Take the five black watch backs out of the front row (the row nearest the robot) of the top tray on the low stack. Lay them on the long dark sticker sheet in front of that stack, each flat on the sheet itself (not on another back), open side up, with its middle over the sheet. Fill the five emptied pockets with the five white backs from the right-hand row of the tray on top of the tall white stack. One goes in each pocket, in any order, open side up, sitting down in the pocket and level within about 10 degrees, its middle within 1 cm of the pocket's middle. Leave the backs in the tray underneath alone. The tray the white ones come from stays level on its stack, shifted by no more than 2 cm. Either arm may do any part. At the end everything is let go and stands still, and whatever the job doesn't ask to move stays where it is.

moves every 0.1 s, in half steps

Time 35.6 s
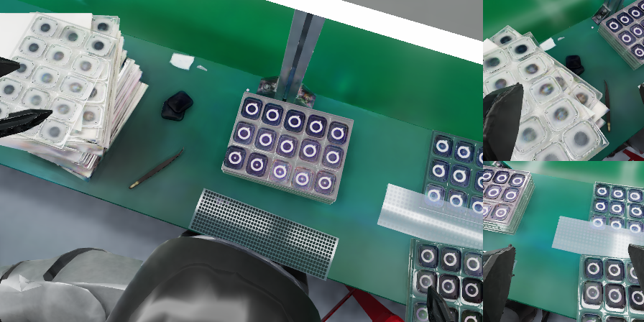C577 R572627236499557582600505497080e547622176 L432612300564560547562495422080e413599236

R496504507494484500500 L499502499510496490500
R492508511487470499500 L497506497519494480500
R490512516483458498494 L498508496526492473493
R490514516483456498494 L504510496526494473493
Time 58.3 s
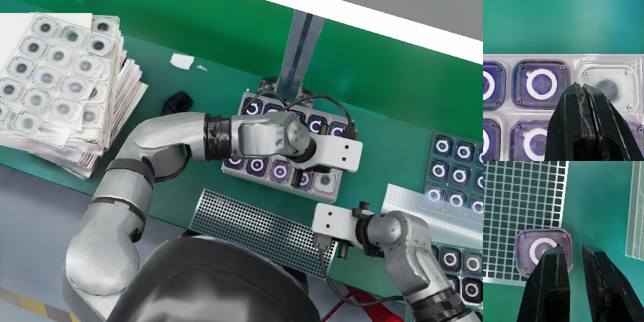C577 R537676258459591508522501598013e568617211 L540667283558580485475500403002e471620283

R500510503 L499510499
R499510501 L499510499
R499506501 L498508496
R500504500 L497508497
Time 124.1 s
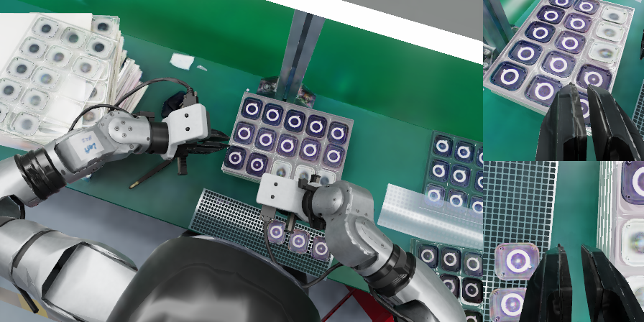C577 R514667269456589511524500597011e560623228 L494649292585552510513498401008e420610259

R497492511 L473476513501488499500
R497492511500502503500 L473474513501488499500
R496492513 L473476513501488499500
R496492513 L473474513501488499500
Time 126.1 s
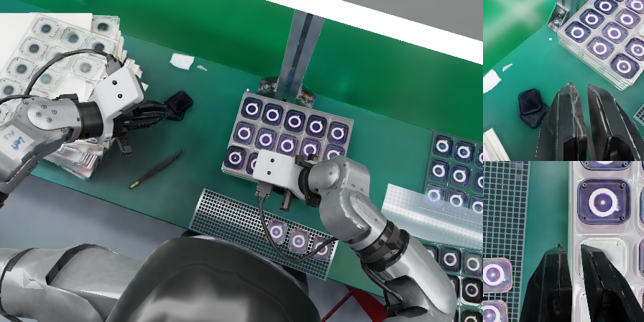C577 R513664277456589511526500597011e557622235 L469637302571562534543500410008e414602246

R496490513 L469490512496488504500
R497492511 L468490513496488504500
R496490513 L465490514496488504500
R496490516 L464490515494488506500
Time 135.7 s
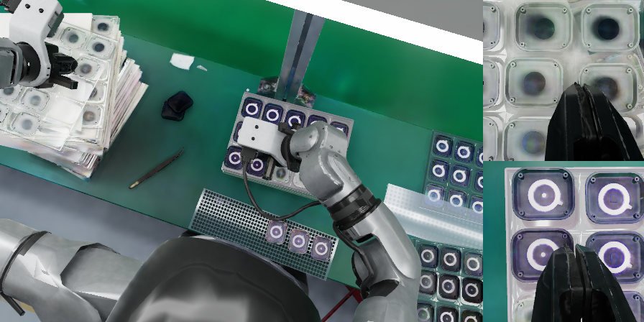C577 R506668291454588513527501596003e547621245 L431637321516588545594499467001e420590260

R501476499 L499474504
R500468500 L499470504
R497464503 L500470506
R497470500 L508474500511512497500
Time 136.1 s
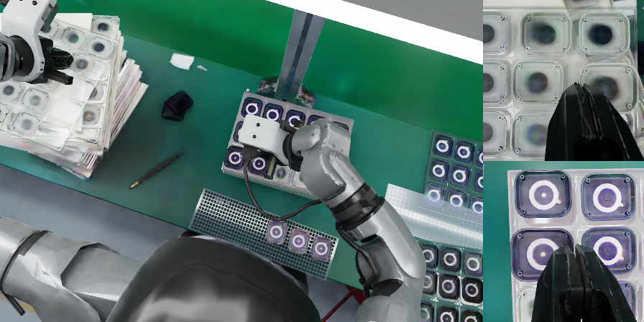C577 R507665291455588513528500596003e548620245 L431633321517588545594499467001e420589260

R496478496 L515480495520524494500
R496484493 L522486494525534491500
R496486490 L530486495527540492500
R496490490 L531490494521530495500
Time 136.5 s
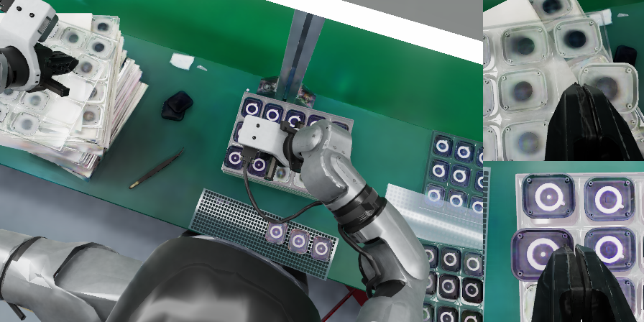C577 R507663290455588513528500596003e549620245 L434632320530581551588497453001e417594255

R497492489 L534492494514520497500
R496492490 L537494491510514498500
R497492489500498503499 L537498491508512497500
R497492489 L537500488507512496500
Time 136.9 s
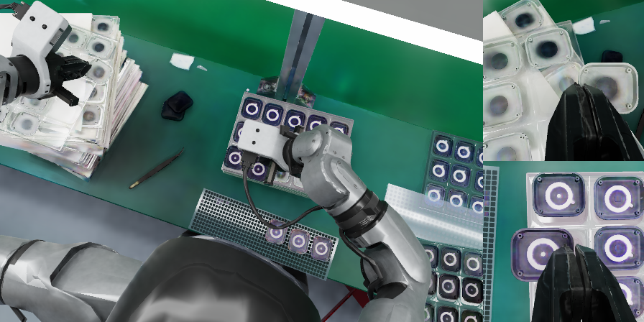C577 R507663288454588513527500596002e550620244 L440631318537576553583499444001e416597252

R497492489 L537500488507512496500
R497494489 L535502486506510497500
R497494489 L534502488506510497500
R497494489 L535504486506510497500
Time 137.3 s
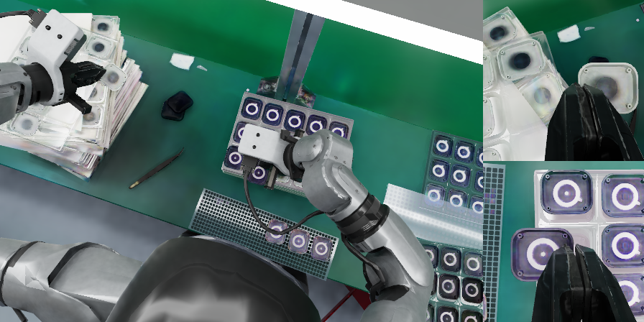C577 R507663286454588513527500596002e550621243 L446632316541574553580499439001e415599251

R497494489 L534506488506510494500
R497496489 L535508486506510494500
R497496489 L534508488506510497500
R495496487 L535508486506512497500e498500493
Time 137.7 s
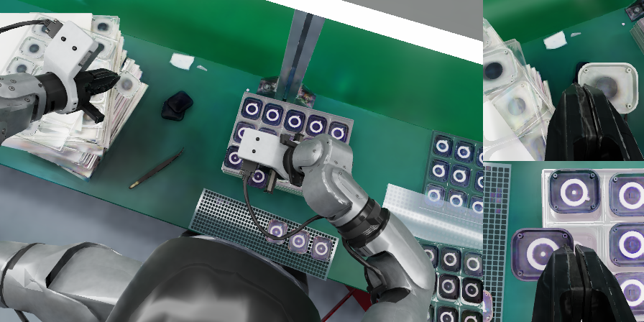C577 R507663285454588513527500596002e551621242 L452633314547571553576499435001e415602249

R498496487 L535508486506512497500e498498493
R498498487 L537508488506512494500
R498498487 L535506489506510494500
R495498487 L534508488504510496500
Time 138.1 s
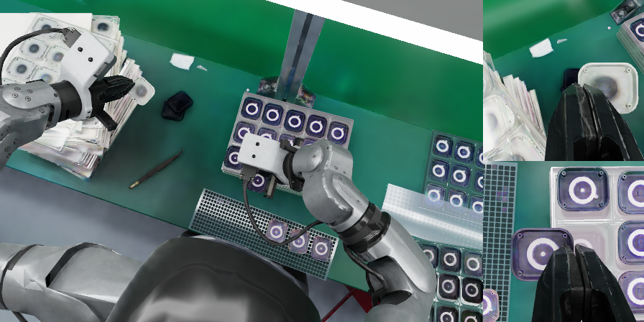C577 R506663283454588513527500596002e552622241 L457635312552568552572499430001e415602248

R498498487500498500499 L534510488504510496500
R498498487 L535512486504510496500
R498498487 L534512485504510496500
R498498487 L534512485504512496500
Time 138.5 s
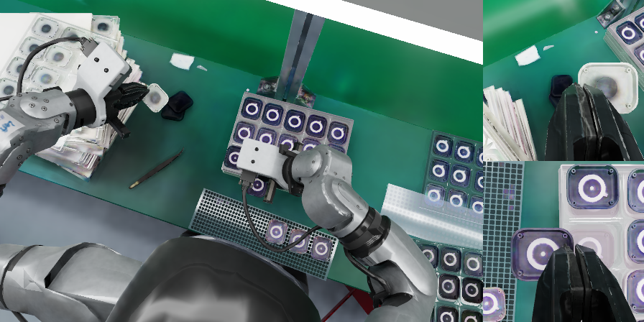C577 R506664281454588512527500596002e552622240 L463637310556565551568499427001e415603248

R498498487 L534512488504512496500
R500498489 L534512488506512494500
R497498489 L531512488504510496500
R500498489 L531514488504510496500
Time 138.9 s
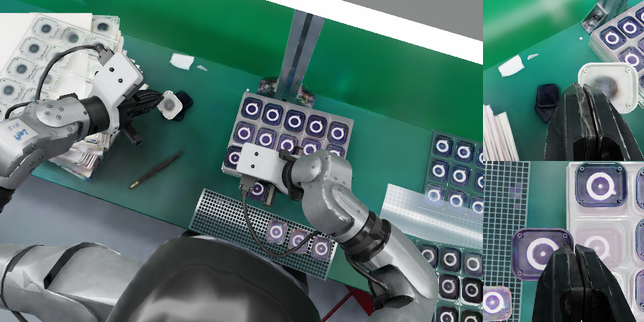C577 R506664279454588512527501596002e553623239 L468639308561562548563498423002e415605248

R498500487499498501499 L531514488503510497500
R500500489 L531516488503512497500
R498500487 L532516487503512497500
R500500489 L532516487504512498500
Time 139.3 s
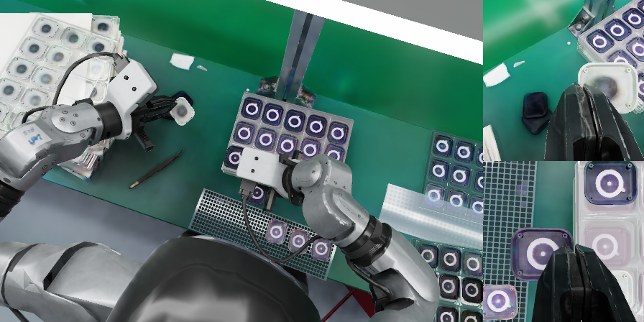C577 R506664277454588512526501597002e553624237 L473641306566560546559497419002e415606249

R500500489 L534516485504512498500
R500500489 L534516485504514498500
R500500489 L531516485503514497500
R500500489 L531516485503512497500
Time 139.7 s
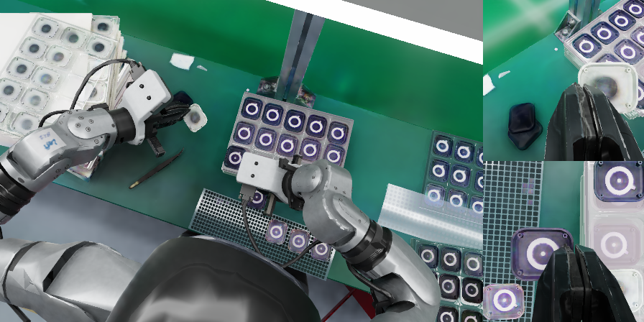C577 R506665275453588511526501597002e554624236 L478643304570558543554498416002e416607251

R498500490501498501499 L531518485501512499500
R498500490 L531518485501512499500
R500500489 L531520482500514500500
R500500489 L529520484500514500500
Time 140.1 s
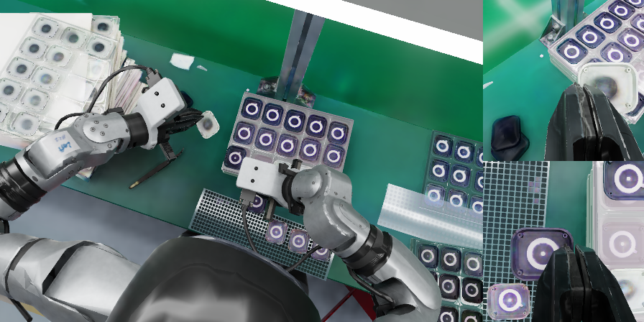C577 R506665274453587511526501597002e554625235 L484646302574556538548498412002e417609253

R500500489 L528522485501514501500
R500502492 L527522484501512501500
R501502490 L527522484500512500500
R501502490 L527522484500512500500
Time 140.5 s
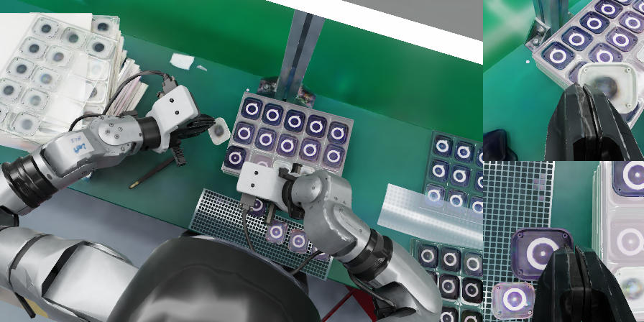C577 R506666272453587511526501597002e554625234 L489648301576555534542498409001e419611256

R500502489 L527522484500512500500
R498502490500498500499 L526524481499512501500
R500504489 L526524481499512501500
R500504489 L526524481499514504500
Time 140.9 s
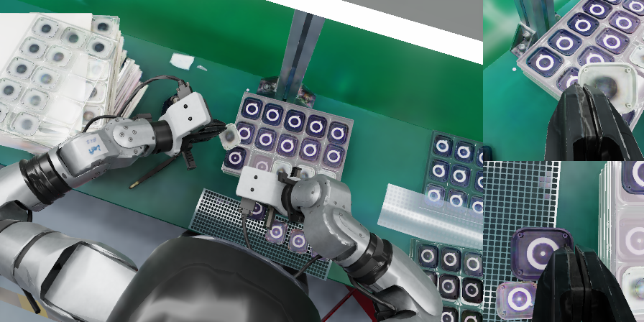C577 R506667271453588511525501597002e555626233 L493651299578555530536499407002e421615258

R500504489 L525526480499514504500
R498502490 L526524478497514503500
R501502490 L525524480497512503500
R500504489500496500499 L525522482499524507500
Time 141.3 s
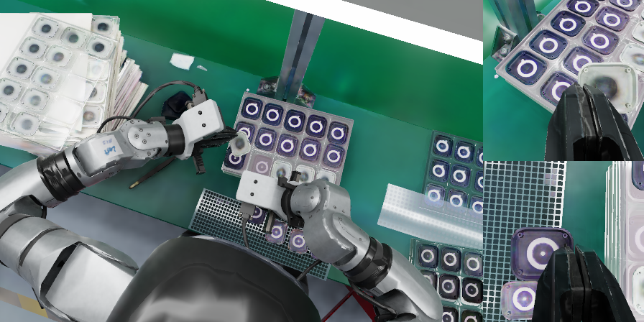C577 R506668269453588511525501597002e555627231 L498655297580556524529499404001e423618261

R500504489 L522520483497534511500
R497502492 L512518487497528511500
R498502493 L510520484495526514500
R498502493 L511518483496526516500
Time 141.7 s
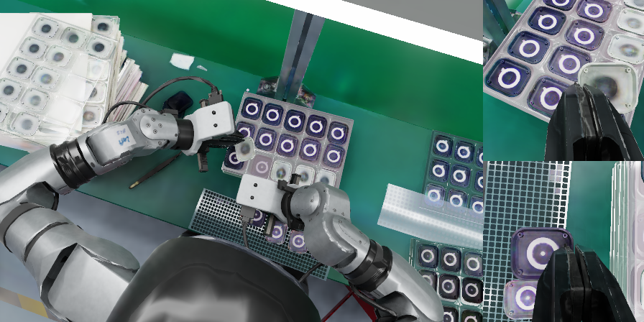C577 R506669268453588511524501597002e555627230 L501657296579561510513499401002e427618266

R500502492 L512514487498526517500
R500502492 L510516484498522517500
R498502493 L508516486498520517500
R498502493 L510514487500520517500
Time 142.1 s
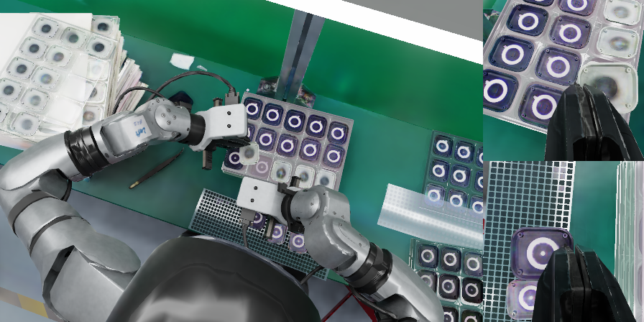C577 R506669267453588511524501597002e555627230 L503658294574567500501499400001e431618270

R498502493 L507512490500518514500
R498500493500496500499 L507512490500516514500
R497500494 L505510491500514514500
R498502493 L507508493502514513500
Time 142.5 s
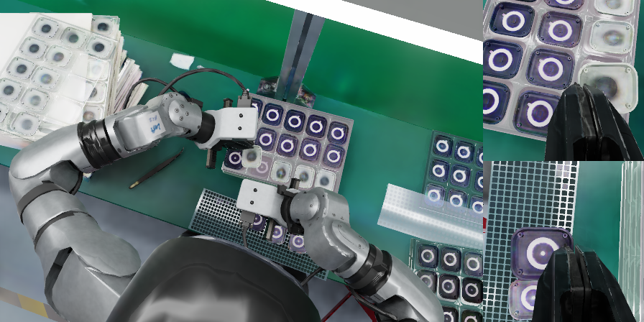C577 R506670266453588510524502597002e555627229 L505660293569572494493499400001e434618274

R498500496 L504508493500514511500
R498500496 L506508494502514510500
R498500496 L506506494502512510500
R500500494 L506506494503512511500
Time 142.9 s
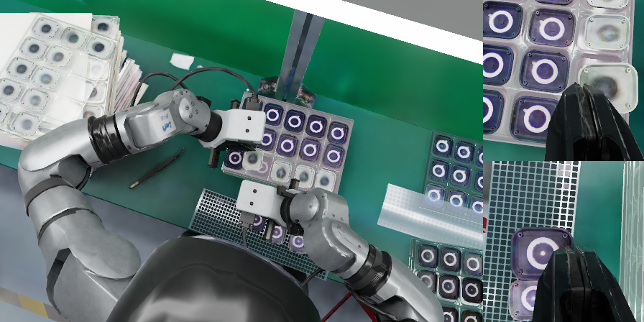C577 R506670266453588510523501597002e555628229 L506661292563577489485499401001e437618276

R500502494 L506504494503512511500
R498502493 L507506496503512511500
R497502494 L507506496503512511500
R497500494 L507506496504512510500
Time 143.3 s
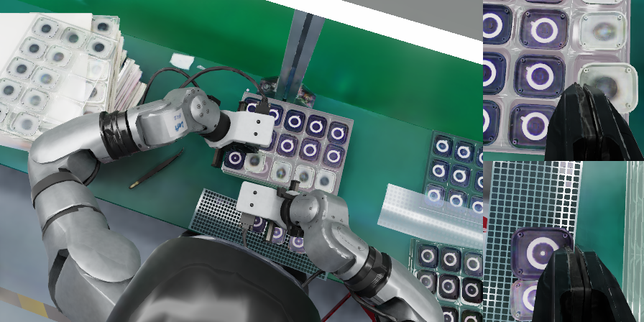C577 R506671266453588510523501597002e556628228 L507662291557581486479499402002e440617278

R497500494 L506504497504512510500
R497500494 L504502498503508506500
R498500496 L503500500502504504500
R498498496
